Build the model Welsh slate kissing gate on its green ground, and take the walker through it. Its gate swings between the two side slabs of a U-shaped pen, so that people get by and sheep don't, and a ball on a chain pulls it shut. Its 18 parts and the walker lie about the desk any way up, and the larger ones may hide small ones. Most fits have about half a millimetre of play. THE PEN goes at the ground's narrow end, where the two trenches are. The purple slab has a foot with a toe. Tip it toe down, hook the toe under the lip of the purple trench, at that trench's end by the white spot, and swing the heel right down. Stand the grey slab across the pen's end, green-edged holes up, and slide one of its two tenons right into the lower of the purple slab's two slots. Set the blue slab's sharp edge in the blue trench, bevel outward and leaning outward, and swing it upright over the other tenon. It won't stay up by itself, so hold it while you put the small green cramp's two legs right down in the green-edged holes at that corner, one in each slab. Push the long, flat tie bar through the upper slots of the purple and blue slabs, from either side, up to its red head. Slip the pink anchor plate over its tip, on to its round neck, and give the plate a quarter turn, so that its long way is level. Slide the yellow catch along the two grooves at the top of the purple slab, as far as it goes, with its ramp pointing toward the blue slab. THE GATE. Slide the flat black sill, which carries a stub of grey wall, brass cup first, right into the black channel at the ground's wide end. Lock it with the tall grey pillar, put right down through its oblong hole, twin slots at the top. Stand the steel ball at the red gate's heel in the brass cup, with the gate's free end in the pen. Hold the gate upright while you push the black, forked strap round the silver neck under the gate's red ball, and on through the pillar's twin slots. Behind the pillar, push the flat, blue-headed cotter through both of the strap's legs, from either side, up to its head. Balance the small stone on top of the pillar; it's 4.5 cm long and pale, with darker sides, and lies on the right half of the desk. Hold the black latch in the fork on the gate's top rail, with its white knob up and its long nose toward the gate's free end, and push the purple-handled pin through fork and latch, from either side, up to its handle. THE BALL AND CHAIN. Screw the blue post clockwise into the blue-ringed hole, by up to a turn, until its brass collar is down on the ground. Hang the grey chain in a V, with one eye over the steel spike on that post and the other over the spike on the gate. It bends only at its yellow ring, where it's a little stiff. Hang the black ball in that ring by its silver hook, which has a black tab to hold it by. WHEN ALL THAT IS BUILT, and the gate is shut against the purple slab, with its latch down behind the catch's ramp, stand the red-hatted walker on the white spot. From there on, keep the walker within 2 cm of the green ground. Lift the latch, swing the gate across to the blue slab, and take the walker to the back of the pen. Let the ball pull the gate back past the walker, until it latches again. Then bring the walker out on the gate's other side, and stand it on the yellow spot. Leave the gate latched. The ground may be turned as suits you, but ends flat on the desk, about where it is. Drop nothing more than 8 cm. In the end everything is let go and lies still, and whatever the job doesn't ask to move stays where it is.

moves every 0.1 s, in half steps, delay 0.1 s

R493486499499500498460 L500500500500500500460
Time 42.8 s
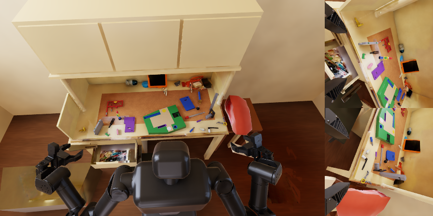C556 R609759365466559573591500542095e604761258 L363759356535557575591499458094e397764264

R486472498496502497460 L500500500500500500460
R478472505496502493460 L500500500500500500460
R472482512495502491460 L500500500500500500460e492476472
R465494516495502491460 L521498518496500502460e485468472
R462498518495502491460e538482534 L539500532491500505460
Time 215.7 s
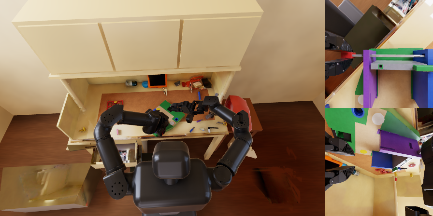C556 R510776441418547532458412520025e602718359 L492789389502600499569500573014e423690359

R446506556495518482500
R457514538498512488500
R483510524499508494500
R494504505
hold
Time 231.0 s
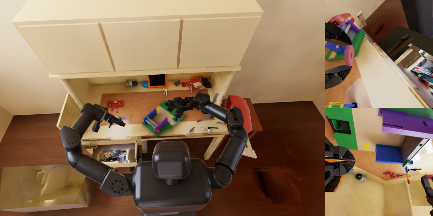C556 R500773446424553538456416531000e598716362 L423783409566575503441549564047e383707332

R465498376473500539500 L525500530489460461490
R468502383473502539500 L527500535487454453490
R476506398474506536500 L528504537485454454490
R482510410474508532500 L524508537487456457490
R488508421474510527500 L527508538487458457490
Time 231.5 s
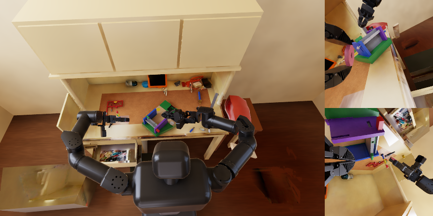C556 R493772419411533532487415551000e610722352 L431781417585546525448577536047e383716332

R492510428474510525500 L525512539487460457490e497556486
R494512433476512524500 L528516540487460457490e499558485
R499516437477512521500 L531516542488458455490
R500520439476514519500 L536524542486458456490
R502522443473516518500 L543526543486458456490
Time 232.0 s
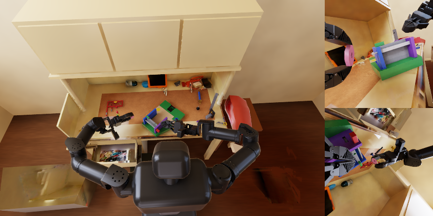C556 R492774404409520537511427568000e616728344 L439782428583516554474596512047e382728329

R501540436468520521500 L555526528486464460490
R502554434464526521500 L563526512488468464490
R495562451472518512500 L555516489492484480490
R487554475485508506500 L549510468497498495490
R490532494495504503500 L519498481
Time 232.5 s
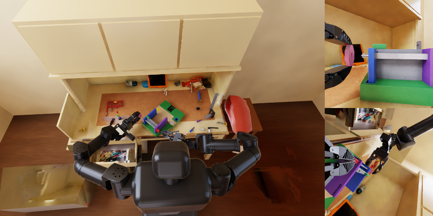C556 R492785391414517548534449579000e618735340 L451787432569500573500600500047e383736326

R496514497 L507502492
hold
hold
hold
hold
hold
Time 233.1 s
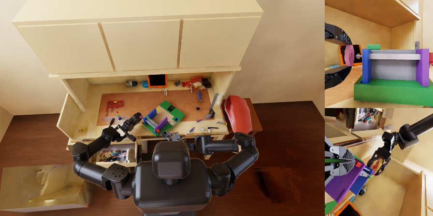C556 R491788391414517549535450579000e616738340 L453787431569500573500600500047e382736325

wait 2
R493500508
R483500516
R484498517
R489498513
R496500509
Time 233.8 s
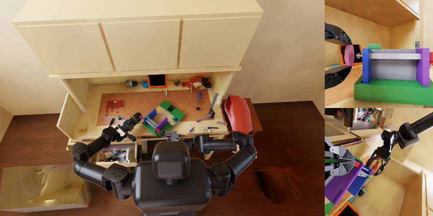C556 R489788393414517549535450579000e614739342 L452787431569500573500600500047e382736325

R499498503
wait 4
L507500496499502498490
L511502492499504498490
L510502493
L505500497
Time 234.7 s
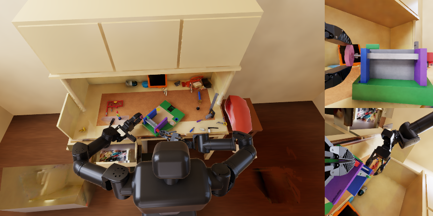C556 R488788393414517549535450579000e614739343 L453787430569500572501600499047e382736325

L504500495
L508500494
L507500492
L505502493
L507502492
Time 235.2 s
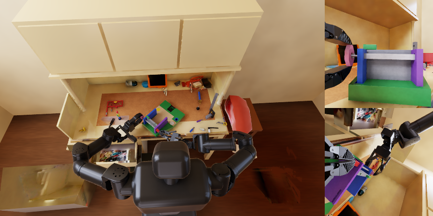C556 R488788393414517549535450579000e614739343 L455787429570499572501600500047e382736325

L509502491
L505502493
L503502496
hold
hold
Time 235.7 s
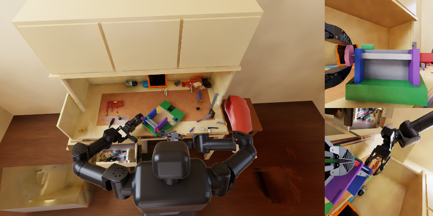C556 R488788393414517549535450579000e614739343 L456787428570499572501600500047e382736324

L505502493
L508502489
L511502487
L511502487
L509502491
L503502496
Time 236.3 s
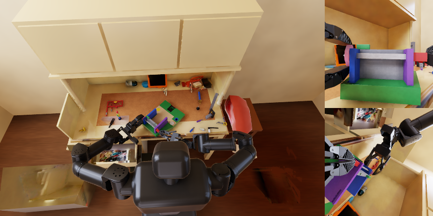C556 R488788393414517549535450579000e614739343 L458787426570499572501600500047e381736323

hold
hold
L499504498485498515490
L499506498471498526490
L501502497464500535490
L501502497460500539490
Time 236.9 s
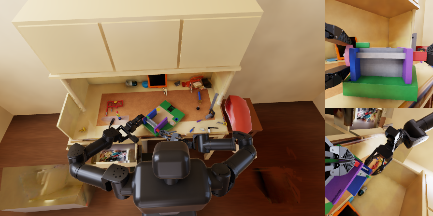C556 R488788393414517549535450579000e614739343 L458788426568518571488598486047e379732321

L501502497458500540490
L500502496460500539490
L498502496460502539490
L501502497458502540490
L501500497458500540490
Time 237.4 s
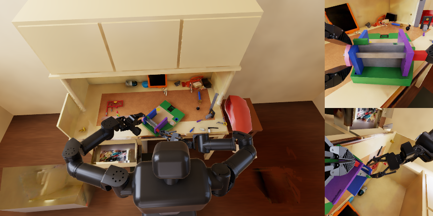C556 R488788393414517549535450579000e614739343 L457789425552566555456575452047e379724324

L499500498460500539490e538496564
L499500498459502537490e549498572
L502500499458500536490
L500500500458500540490
L500500500460500539490
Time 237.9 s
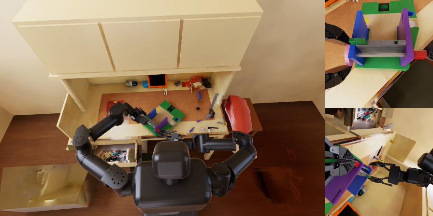C556 R488788394414517549535450579000e614739343 L456790424522595523436532430047e390721341

L500500500467500531490
L500500500473500526490
L503500501484500513490
hold
hold
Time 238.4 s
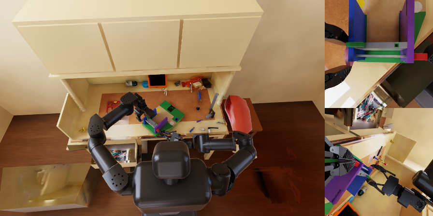C556 R488788393414517549535450579000e614739343 L456790423501600500432500427047e405718355

hold
hold
L500500500500502500514
L500500500500502500514
L500500500500500500513
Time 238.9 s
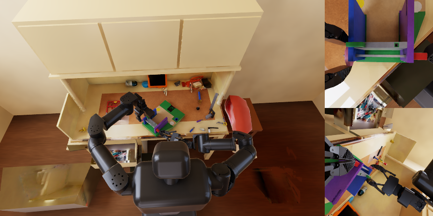C556 R488788393414517549535450579000e614739343 L456790423501600499432500427050e405718355

L500498500500498500506
hold
hold
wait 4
L498478501
L498458501
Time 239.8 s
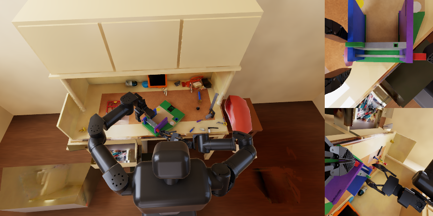C556 R488788393414517549535450579000e614739343 L456790423501600499432500427060e405718355

L500446504
L502450504
L501470502
L501488502
hold
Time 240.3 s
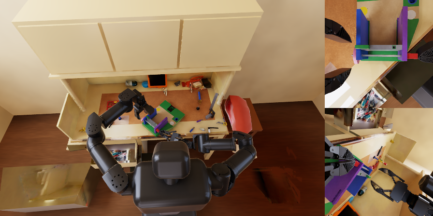C556 R488788393414517549535450579000e614738342 L456780423501600499432500427060e405714355

hold
R514496488
R527490474
R531488468
R528488467
R517494480
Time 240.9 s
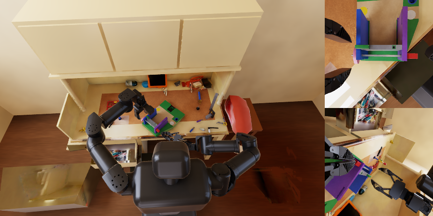C556 R493786389414517549535450579000e618737339 L456780423501600499432500427060e405714354

R505498493
hold
hold
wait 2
L476492497503504501474
L453484493506508503474
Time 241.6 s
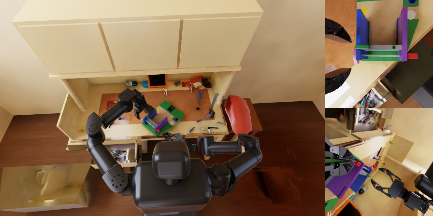C556 R495785388414517549535450579000e620736337 L455780423501600499432500427058e403714353

L415484488510512506479
L394488483513518507491
L370498480515518508500
L367500479516518510500
L368504476514518509500
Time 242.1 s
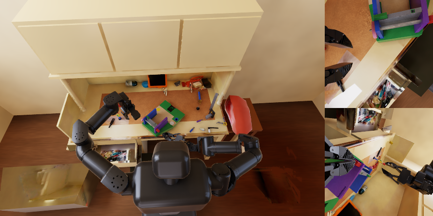C556 R495785388414517549535450579000e620736337 L430777420496599510423503437034e390712342

L375506477514520509500e452516435
L387506482513516507500e463518442
L401508484512512505500
L404508485512514505500
L400508482510514506500
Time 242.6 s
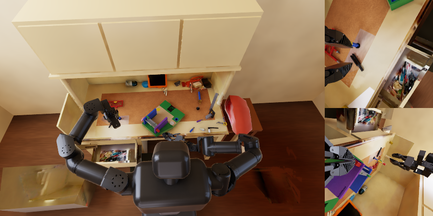C556 R495785388414517549535450579000e620736337 L402779415492597523414505450034e380714327

L394508483510514506500
L392508484513514507500
L397508484510512506500
L406508484510512506500
L415506488510512506500e492508475
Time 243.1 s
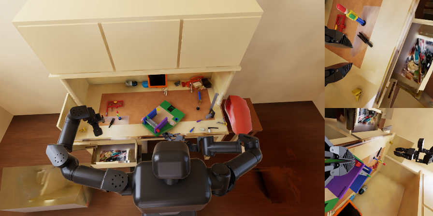C556 R495785388414517549535450579000e620736337 L376781411490594534407504462034e375714317

L416508485509510504500e492508475
L427512486508510503500
L431512484506508503500
L443510489505508504500
L450510490504506503500
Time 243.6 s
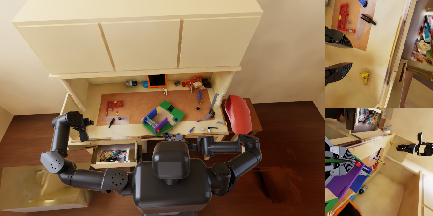C556 R495785388414517549535450579000e620736337 L356783408490590542404502472034e373714311

L457512491504506503500
L459512490504506503500
L463514490504506503500
L463514490
L461522491501504502500
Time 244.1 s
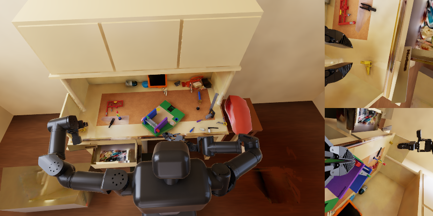C556 R495785388414517549535450579000e620736337 L347785407490588547403501477034e373714309

L463526494504506503500
L478520493
L492512493
L499504498
L499504498
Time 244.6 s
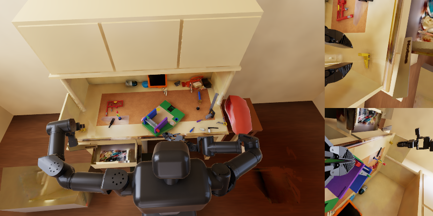C556 R495785388414517549535450579000e620736337 L340788406490587549402501479034e372715308

L501504497
L502504499
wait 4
L499526507499502498500
L499550516499504498500
L498554514
L497544511
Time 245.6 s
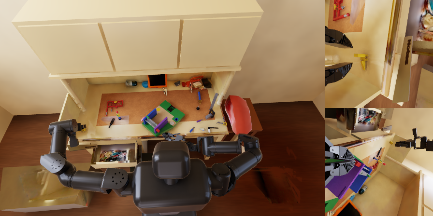C556 R495785388414517549535450579000e620736337 L340794408492587549402501481034e373717310

L497536511
L498536510
L498520505
L498508501
hold
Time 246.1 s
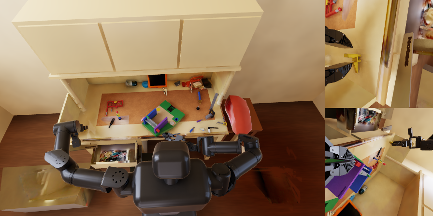C556 R495785388414517549535450579000e620736337 L340802411492587548402501481034e374719314

hold
hold
L500500500500502500466
L500500500500502500466
L500498500500500500474
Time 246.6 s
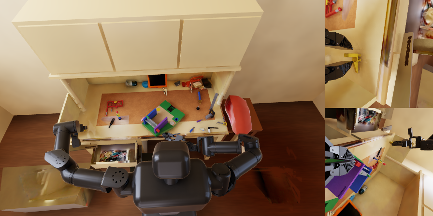C556 R495785388414517549535450579000e620736337 L340802410492587548402501482017e374719314

L501498502500500500492
L501498502500500500492
L500498500500500500492
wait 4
L500484500
L500466500
L499452503
L500450504
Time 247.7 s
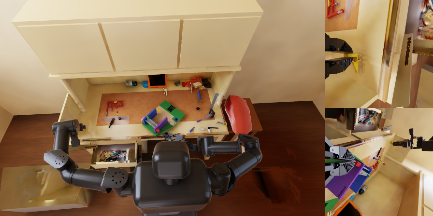C556 R495785388414517549535450579000e620736337 L340799410492588548402501482008e374718314

L500454504
L500458504
L499476503
L499490503
hold
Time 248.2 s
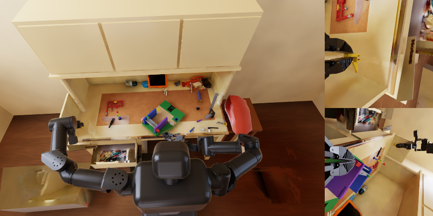C556 R495785388414517549535450579000e620735337 L340789411492587548402501482008e374716313

hold
R517492507 L503494501
R532484515501498497500 L504490503
R552488534505498493500 L514478510502504499492
R561490547506498490500 L525470518
R577500566507500487500 L556454543504510495492
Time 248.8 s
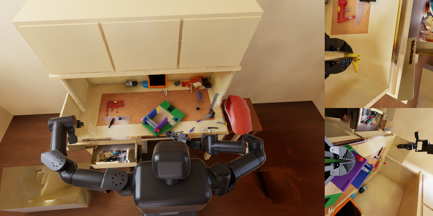C556 R502783391414519547532448579000e623732333 L341787411492587548402501482008e374715314

R584502574507500487500 L581444559506516495492
R593510582508500485500 L600438570508518494492
R596512590510498484500 L607440571508518494492
R596518594510498484500 L611442571508520494492
R596522594510500484500 L611444566506520495492
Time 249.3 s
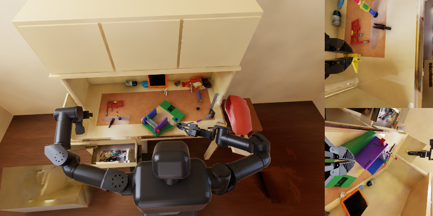C556 R523786409415527546523440577000e626727331 L363774425503585552400507496008e377712322

R583526585509500486500 L616446561506520495492
R574528581509498486500 L616446559506520495492
R549532560505498488500 L617450552506518495492
R533534546503500492500 L623450549506518495492e531496547
R510522520 L616456541505518497492
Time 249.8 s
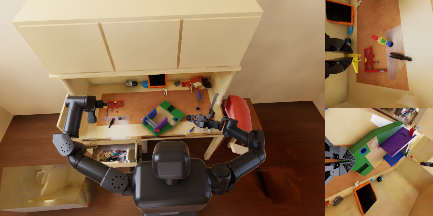C556 R540792427418533546514434574000e622729337 L392761440517582555402511513008e384708333

R505510509 L613460536504518495492
L592470524503516496492
L578472520504512498492
L566478515503510496492
L563480512501510497492
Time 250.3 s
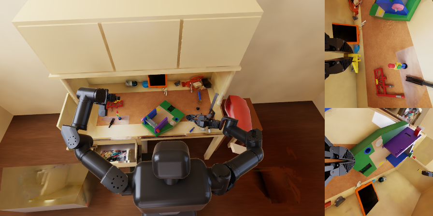C556 R541794429418534546513433573000e620731338 L416753447526580554404513527009e391707342

L569478511501510497492
L579476513504512498492
L600474511504516498492
L620470510502518499492
L637470503502520499492e547476534
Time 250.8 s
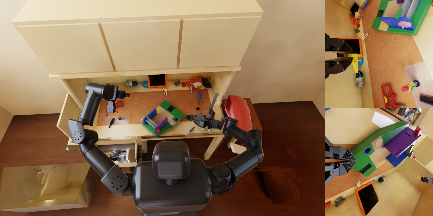C556 R541794429418534546513433573000e620731339 L436748449533579552408514537009e398705348

L634474498502520499492e548476531
L630486491501520502492
L636490483501520502492
L634502475499520503492
L635508468500520504492
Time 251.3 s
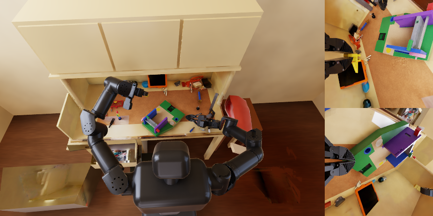C556 R541794429418534546513433573000e620731339 L466743448540578547415513551009e409701356

L629528457499520507492
L625540450497520508492
L608564444495518512492
L597580440497514515492
L570600443497510515492
